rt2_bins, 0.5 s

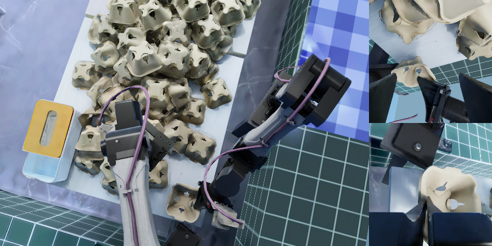R 28 127 64, -4 90 -44, 84 27 46, 1. L 199 87 155, -4 0 -100, -8 -100 0, 86. Camera 125 58 919, 10 -14 -99, -82 -58 0

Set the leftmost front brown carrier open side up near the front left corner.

0 128 128 124 128 128 127 255 129 129 126 132 125 129 0
